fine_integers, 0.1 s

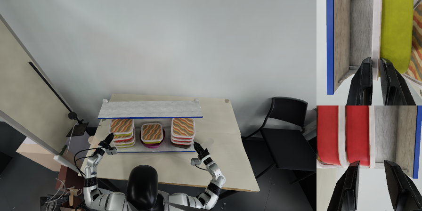R 311 -269 204, 87 50 2, -5 4 100, 29. L 347 243 245, 92 -38 1, 0 -1 -100, 9. Camera -78 -62 1016, 65 3 -76, 2 -100 -1
31122,-26887,20418,8470,15705,15511,2922,34742,24299,24486,-10008,14824,-15082,890

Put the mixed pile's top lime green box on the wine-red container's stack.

31122,-26886,20417,8466,15707,15514,2934,35077,21066,23971,-9920,15222,-14931,0
